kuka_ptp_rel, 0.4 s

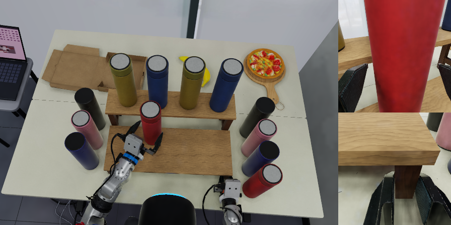R joints 19 -15 -1 -18 17 5 2, 256 -206 23, 96 0 -29, 0 -100 0, 20. L joints -21 33 -10 -28 -37 29 4, 357 70 177, 89 -46 1, -46 -89 1, 81. Camera -10 11 1029, 45 0 -89, 4 -100 2

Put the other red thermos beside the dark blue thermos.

R: GRIP(0.0)
L: PTP_REL {A1 -2.30, A2 -1.09, A3 -1.07, A4 2.67, A5 0.83, A6 -0.07, A7 0.13}
L: GRIP(41.2)
